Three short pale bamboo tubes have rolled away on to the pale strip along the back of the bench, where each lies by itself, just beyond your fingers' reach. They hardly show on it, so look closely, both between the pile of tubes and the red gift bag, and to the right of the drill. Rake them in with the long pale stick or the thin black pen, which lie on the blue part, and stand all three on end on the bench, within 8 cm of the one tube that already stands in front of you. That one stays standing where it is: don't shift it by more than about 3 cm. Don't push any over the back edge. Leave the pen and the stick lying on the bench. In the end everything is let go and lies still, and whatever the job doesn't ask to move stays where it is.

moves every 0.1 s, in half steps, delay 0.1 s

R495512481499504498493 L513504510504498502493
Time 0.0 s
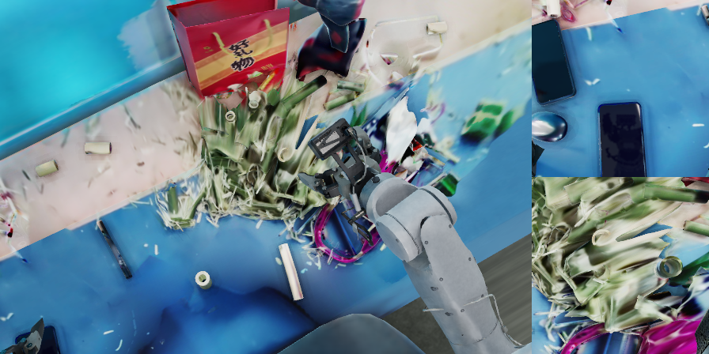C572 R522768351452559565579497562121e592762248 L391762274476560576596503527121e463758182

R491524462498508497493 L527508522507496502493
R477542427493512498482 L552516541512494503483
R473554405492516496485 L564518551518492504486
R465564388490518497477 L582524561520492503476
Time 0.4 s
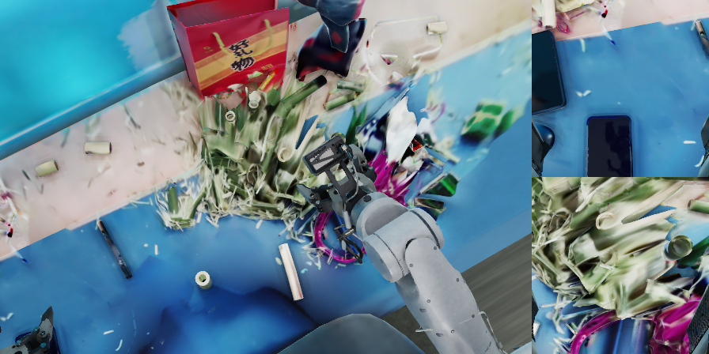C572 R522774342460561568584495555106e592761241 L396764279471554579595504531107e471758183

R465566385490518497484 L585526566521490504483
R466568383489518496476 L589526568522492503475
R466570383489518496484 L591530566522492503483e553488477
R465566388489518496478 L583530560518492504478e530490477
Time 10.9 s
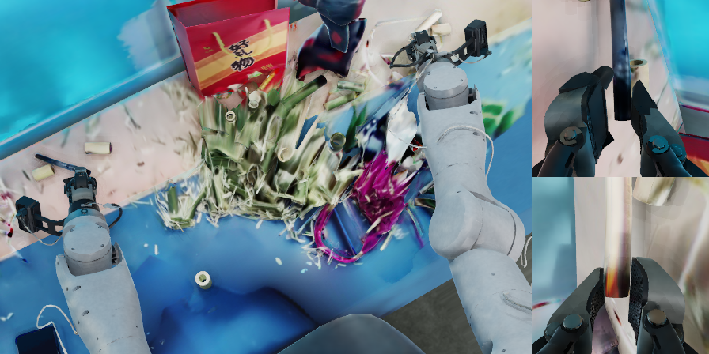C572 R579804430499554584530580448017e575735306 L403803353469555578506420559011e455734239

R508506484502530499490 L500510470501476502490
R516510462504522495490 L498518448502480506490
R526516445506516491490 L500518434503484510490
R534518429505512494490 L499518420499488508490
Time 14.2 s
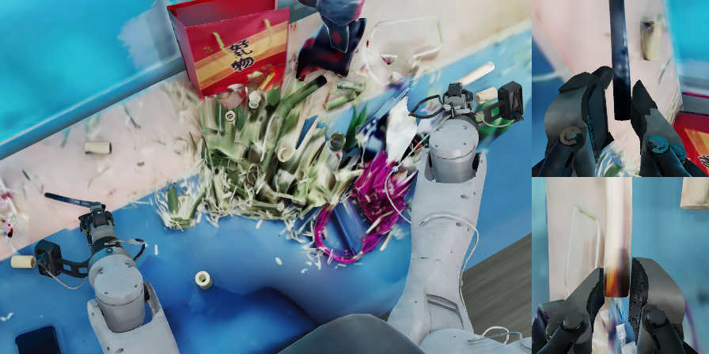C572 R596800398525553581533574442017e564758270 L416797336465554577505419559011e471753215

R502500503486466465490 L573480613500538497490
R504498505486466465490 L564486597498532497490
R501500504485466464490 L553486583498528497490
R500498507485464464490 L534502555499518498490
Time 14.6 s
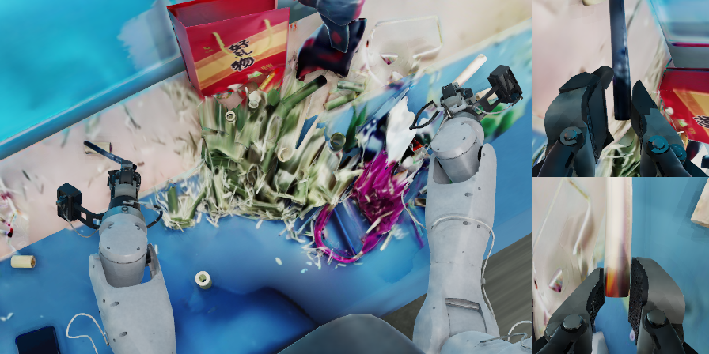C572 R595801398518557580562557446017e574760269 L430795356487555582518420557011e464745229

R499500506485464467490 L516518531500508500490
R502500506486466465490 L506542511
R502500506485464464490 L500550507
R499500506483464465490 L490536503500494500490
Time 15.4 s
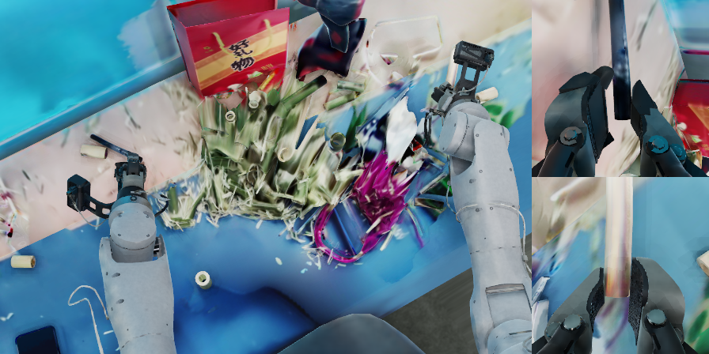C572 R592802399508569572598509480017e595756275 L429804361480554582515420557011e460735239

R502502506491478479490 L486496468499484496490
R501514504495486486490 L481504449504482505490e521562436
R504520505497492490490 L481514436505480514490e525558431
R501528504499496496490 L490518427503486513490
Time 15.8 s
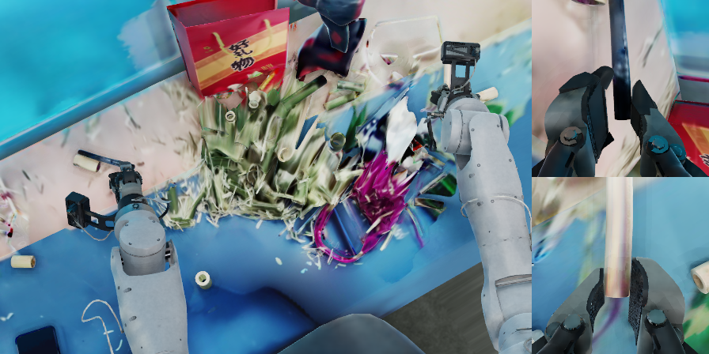C572 R592805400508572569600496493017e599754278 L425804354468553579507419558011e466743232

R501528504 L487512424500488507490
R501524502 L479502423501490504490
R497522500 L479502420501490502490
R497510502500500500523 L480500417501490502490
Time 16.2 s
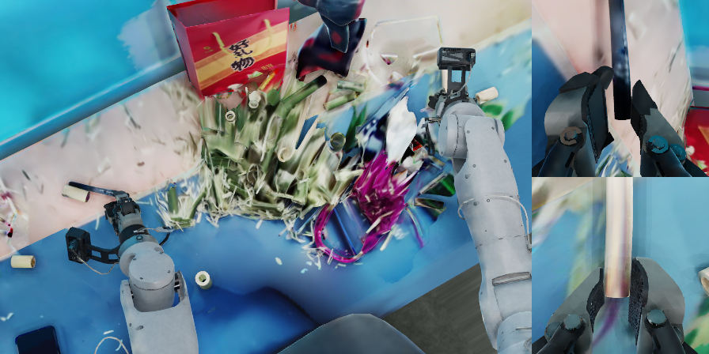C572 R593810400508572569600494494017e598754278 L423806339459550576506418557011e471752217

R497502502500500500523 L481500416498490501490
R498498504500498500519 L484500427498492501490e507520434
L487498440500492503490e503514445
L493498468
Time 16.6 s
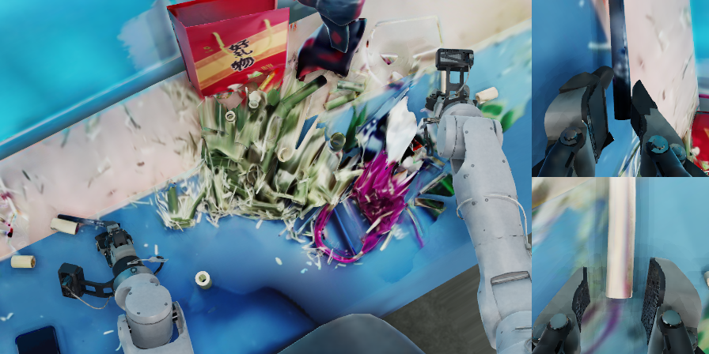C572 R592811400508572569600495494038e597754279 L419806324454550573503418558011e474757205

L500498490
L500496500
hold
hold
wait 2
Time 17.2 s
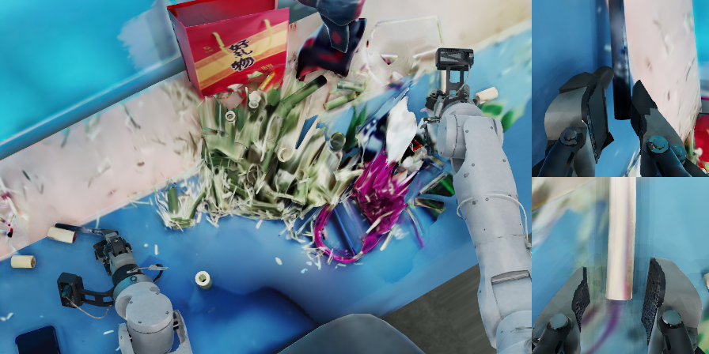C572 R593811400508572569600494494038e598754279 L419806321453550573503419558011e474758202

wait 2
R500478500 L500480507
R502456499 L502460516
R506454501497492492500 L503456520498508504490
R510470497492482486500 L503464518494512509490
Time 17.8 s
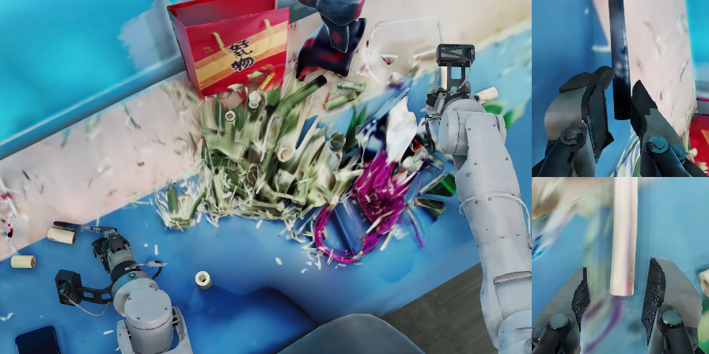C572 R592806400507572569600494496038e599753279 L419802323454551572503419559011e474758202

R514484495487466477505 L500482503485522519490
R518490494483456468505 L503494500478530527490
R524494495479452463507 L499500496471538535490
R525492496478448461505 L502500496468542537490
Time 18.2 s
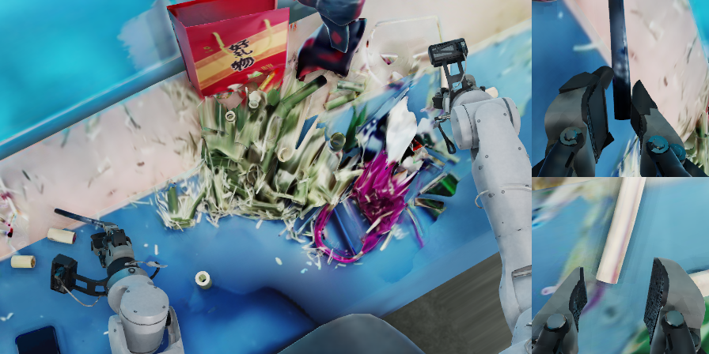C572 R593804398503579562595478523043e606748282 L420800323459554573524429566011e466757200

R526488498478446461507 L499498496469544539490
R525488496478448461505 L502498496468544537490
R525488496480448460506 L499498496466544538490
R523490497480446460500 L500496497468544540490
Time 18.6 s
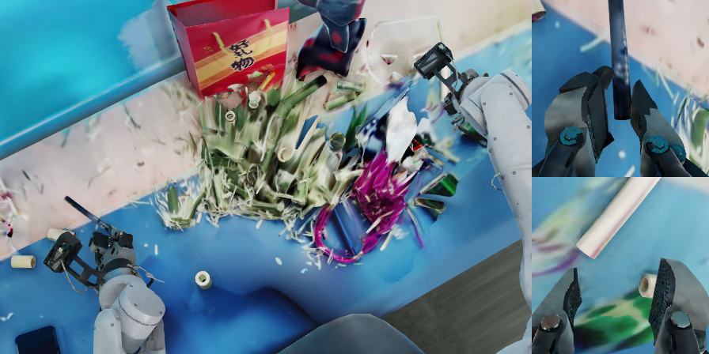C572 R597803396503587549569463562051e612740289 L422801322467562571560456567011e449754198

R523490497478446461500 L500498497468544540490
R522490499478448461500 L500498497469544539490
R520488497478448461500 L499496498471542537490e451466522
R518490497476448463500 L498498497470540536490e461468525
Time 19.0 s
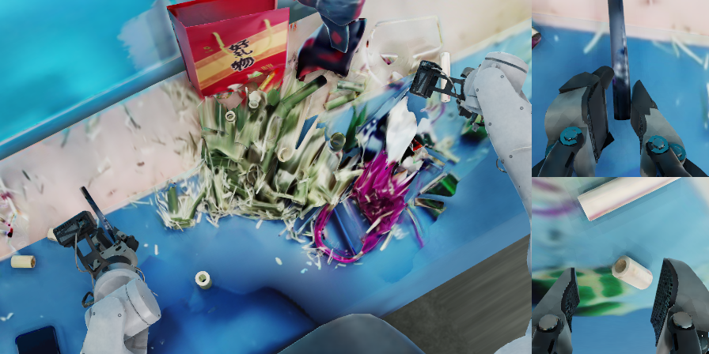C572 R602802395512592536528462588054e613732296 L423802321471570565586489550011e436747200

R519490498478448464500 L499506498476532528490
R517490499479446463500e518404549 L494512499483524521490
R530486497480448460505 L495530496490512513490
R533484497478448459505e494388552 L493540500496504505490
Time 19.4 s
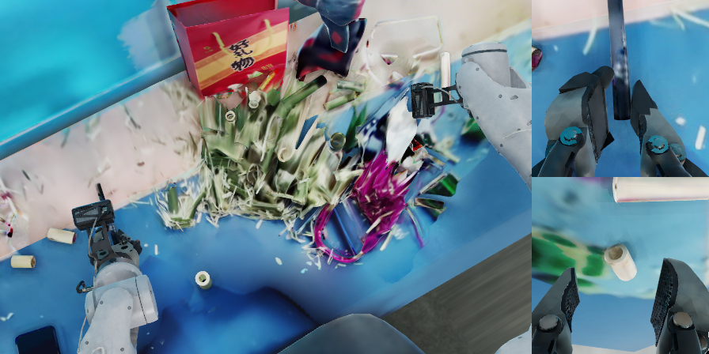C572 R603801393521594528488474596054e613722303 L423804320472575560594510531011e431743204

R535486496482456463500e488402544 L497540500
R539484498484462469500e484418535 L500532497
R536484500490476477500e490442523 L500518497498500501523
R526484505497490487500 L502510499498500501523
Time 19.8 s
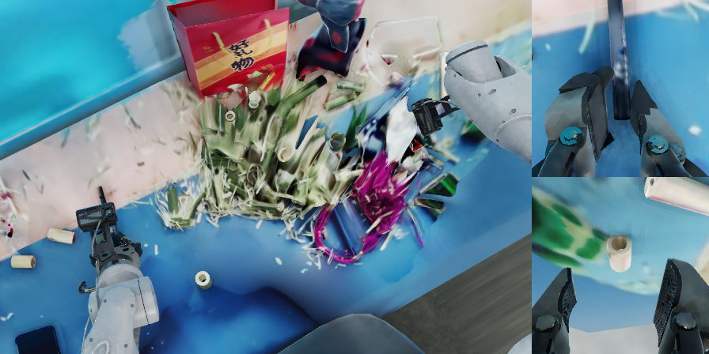C572 R605801392530592525462488592058e612709310 L423810320471575560595512530012e432744205

R506492505 L500502500500500500518
R497498502
hold
hold
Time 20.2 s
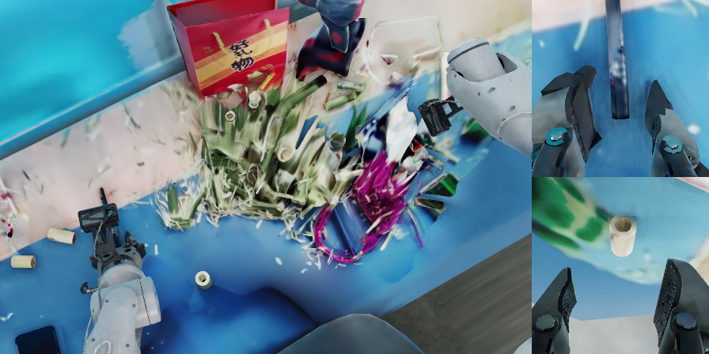C572 R608799393533591525459490591058e611706311 L423810320471575560595512530032e432744205

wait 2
R505512506 L497478500
R510522510500502500500 L497456500
R517534512499504498491 L494454502495510506500
R515542513499502498491 L492466503490520510500
R516540511499502498490 L486482501482534519507
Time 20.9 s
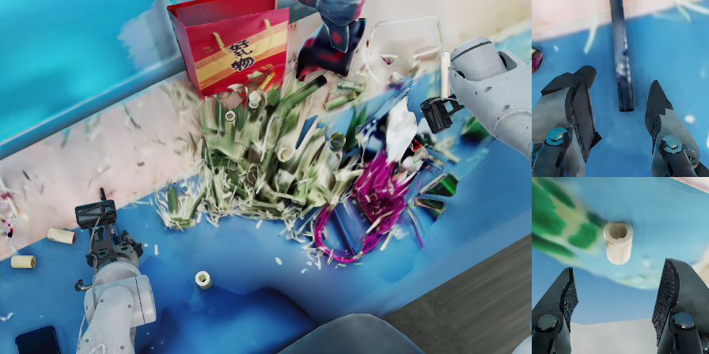C572 R610803395533591525461489591053e607708312 L423804320473576559596515525032e429741205

R512534506499500498495 L480490500475544524507
R509528506500500500494e469510509 L472492499471548527510
R508528504e466510508 L469490499470550530506
R508520507499498496495 L470490500469554531508
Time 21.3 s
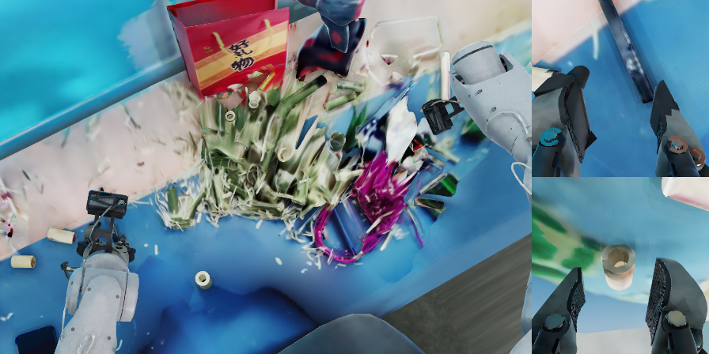C572 R612810397532591524462489592044e601712314 L420803319479583552594531489041e423734209

R505518506 L470492500469554531506
R501514502499500498460 L468490501470552530509e492468536
R500508500500500500460 L473490501470552530506e498472537
R499504498500500500472 L474490502469552529505
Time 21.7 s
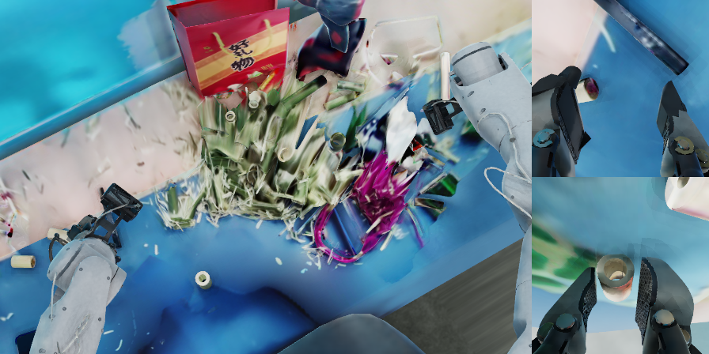C572 R614812398533591525461489592025e596714314 L416802318479589541573542446051e420726216

R499504498500500500478 L474490502469554529500
R498504497500500500478 L472490503470554530500
R498504497500500500478 L473492501469554531500
R498504497 L474490499469554531500
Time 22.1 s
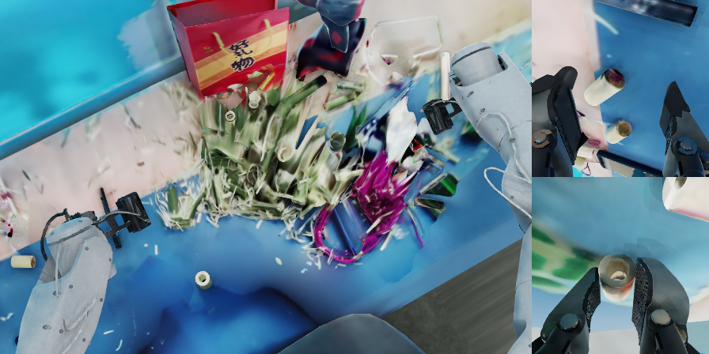C572 R614812398534591525461489592023e596714314 L411801318475592529536537414054e421720224

R498504497 L474488502470554530500
R498504497 L474490502471550527505e507442545
R498504497 L476490501472546526505e510428550
R499504498e491492504 L474488502480534523500
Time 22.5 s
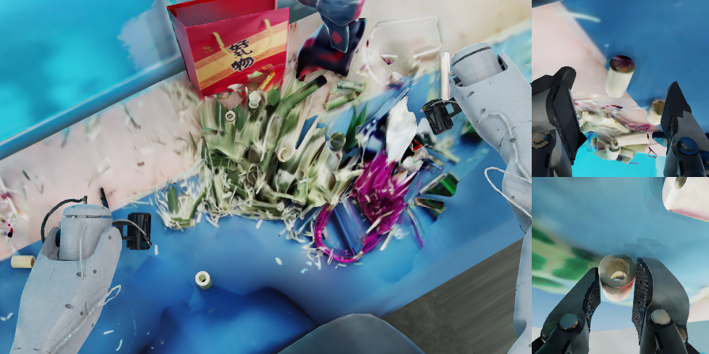C572 R614812398534591525461489592023e596714314 L408800317468593520496520402057e422711232

R499502498e491492504 L476488501488524517500
L487494500494512509500
R499502496 L493496500498504504500e503486508
R499502496 Le503490508
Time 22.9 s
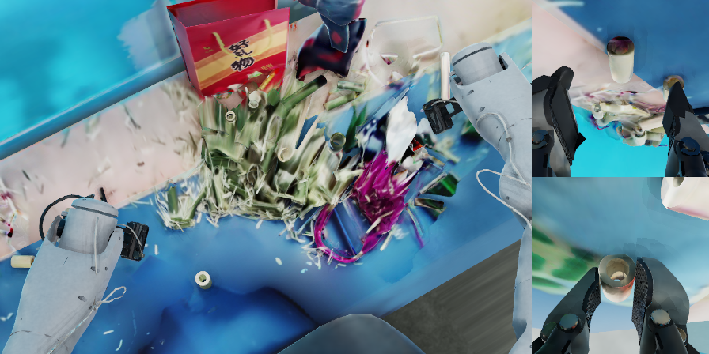C572 R614812398533591525462489592023e595713315 L405799317462591518481511403058e423705237

R498502497 L500498503
R499502498
hold
hold
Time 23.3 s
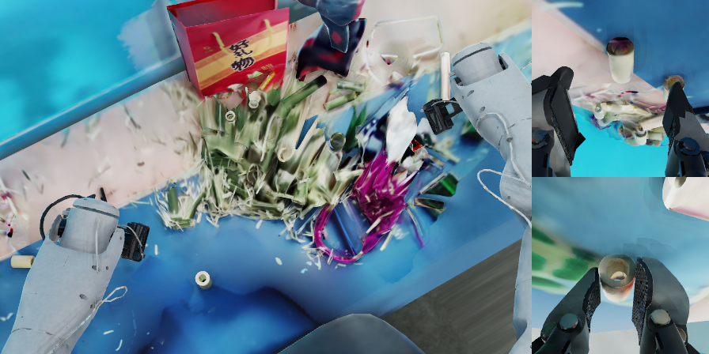C572 R614812398533591525462489592023e596713315 L405799317462591518480511403058e424704237

hold
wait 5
R498478497 L492510503500498500500
R495454496 L484520505500496500500
R477444493502502509490 L476532505500496503491
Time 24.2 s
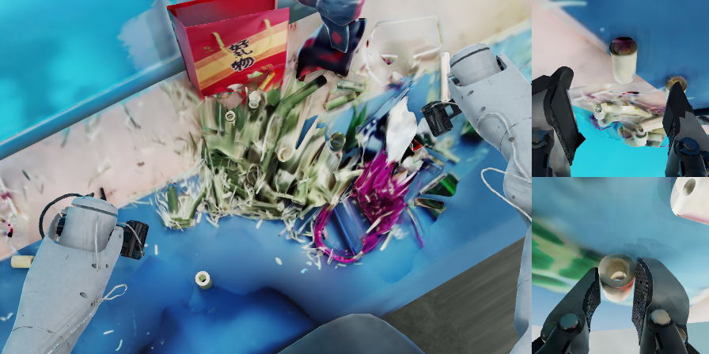C572 R613811397534591524461490591023e598711315 L404800318462591518481511402058e425704238

R459448486502506516490 L474538505500496503491e535512526
R426450466499510526490 L480534503498498501490e535510526
R404448457500512533490 L480524503497500502495
R390446451502512536490 L484522505498500501494
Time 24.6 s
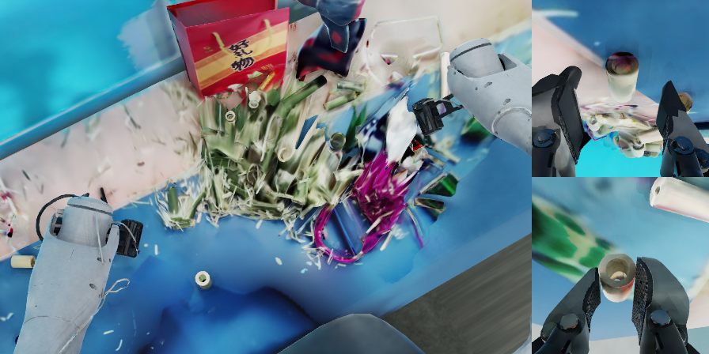C572 R602803390524595521467487593023e608702313 L400806319462591517483511402048e431707242

R390444451502512536490 L488528501
R389446447501512537490 L490526500501500502494
R390448445502514536490 L490522500
R394454440502514536490 L493514498498500501460
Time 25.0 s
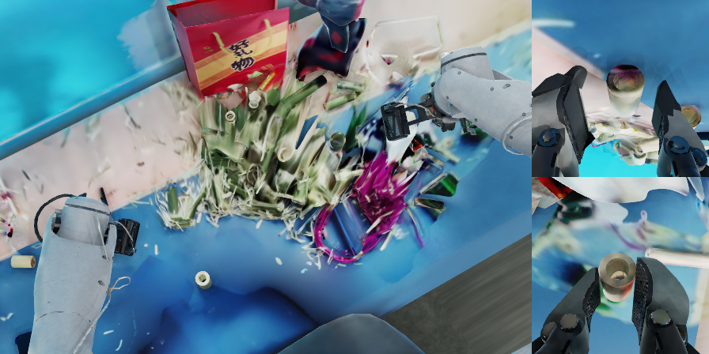C572 R579794379501598520480481596023e618698308 L398810321462591517483512402042e436711244

R394460437501512537490 L496506498498500501460
R396466433500512536490 L499502498498500501472
R397470431501512534490 L500502497498500501477
R399478424501512534490 L500502497498500501477
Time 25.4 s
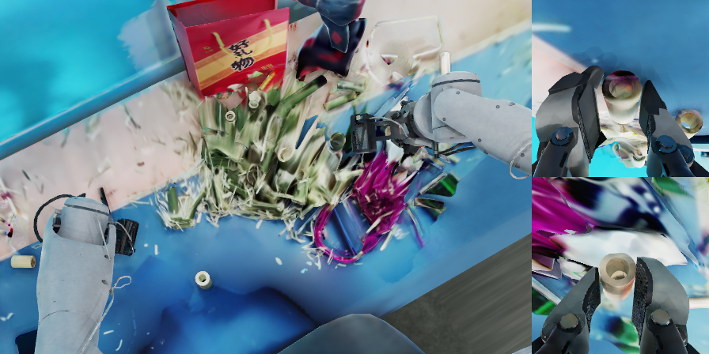C572 R556787365478595521495477597023e624697303 L397811321461591517484512402024e438712245

R401486417498512534490 L499504496500500500477
R403492413498512534490 L500504497
R402496411498512534490 L500502497e505492506
R404500407498510534490 L502502496e506492508
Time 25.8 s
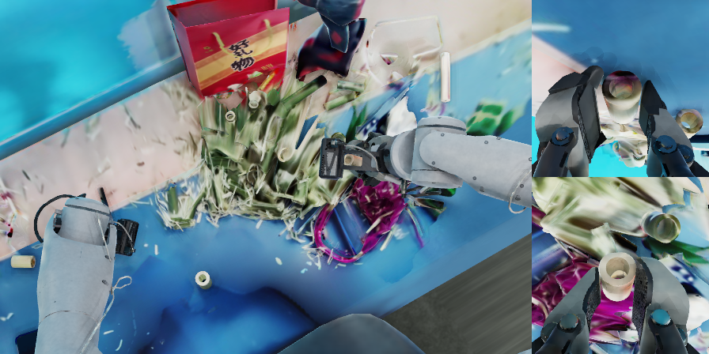C572 R535785349456587524510478597022e626698301 L397811321461590517484512402023e438712245

R404504404498510534490e491532502 L499502496
R404508400497510532490e483540508 L502502499
R402512398495510534490 L502502499
R404518397497510535490 L502502499
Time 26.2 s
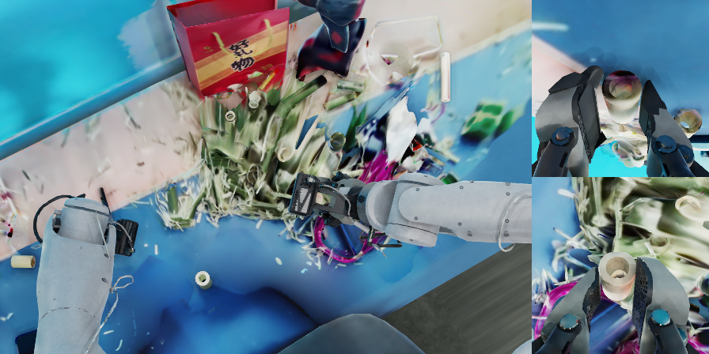C572 R515785332439573529524482595022e624704302 L397811321461590517484512402023e438711246

R405522396497510535490 L500504497
R407528392495508534490 L500504497
R407528392496508531490 L502502499
R411544417497508530490e433610481 L503502498
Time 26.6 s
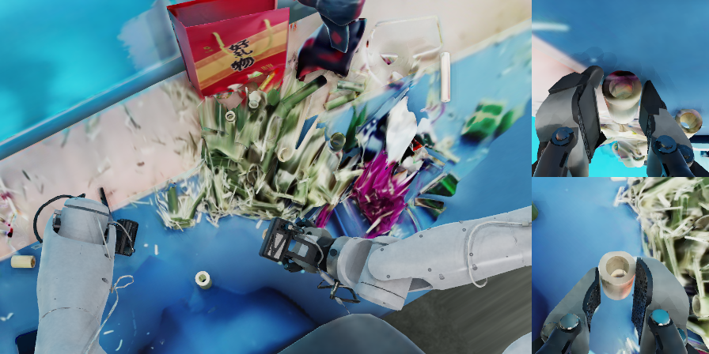C572 R496788313425556535536490593022e614717305 L397811321461590517484512402023e438711246

R411556440496508531490e434614463 L502502496
R437556470496510521490 L502504496
R454542482497506512490 L500504497e509498506
R476518498500504507490 Le509498506
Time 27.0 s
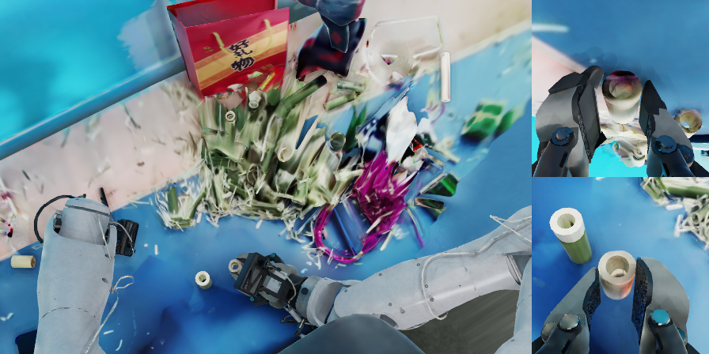C572 R481797302418542538541499591022e602735301 L397811321461590517484512402023e438711246

R491506502
R499500506 L502502496
R499498508 L502502496
R499496508 L502504496
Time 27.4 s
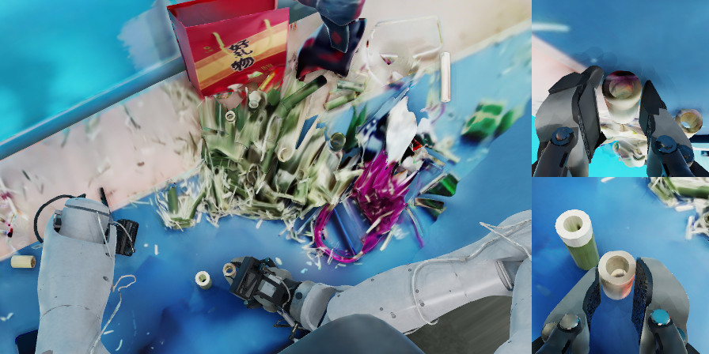C572 R479799302417540539542500591022e600738299 L397811321461590517484512402023e439710246

R499498506 L500504497
R499498506
R499498506
R499498506 L503502498
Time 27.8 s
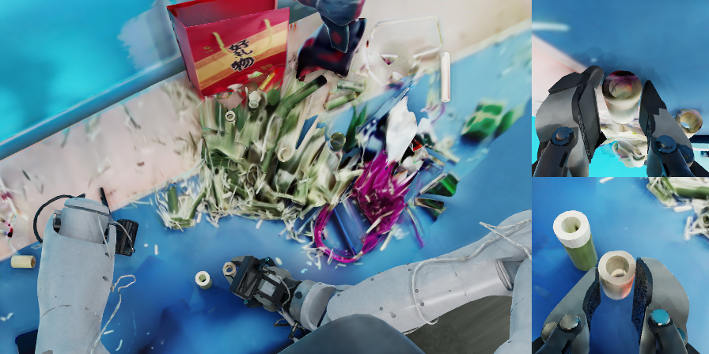C572 R479799302417540539542500591022e600738299 L397811321461590517484512402023e439710246

R499496506 L503502498
R500498503 L503502498
L503502498
L502502496
